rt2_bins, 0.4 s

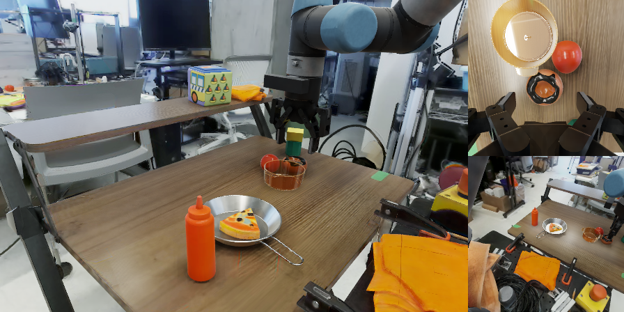R 597 -208 63, 0 0 -100, 100 -2 0, 77. Camera 245 400 302, 62 -70 -37, -74 -67 4

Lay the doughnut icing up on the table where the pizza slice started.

0 128 128 114 128 128 128 24
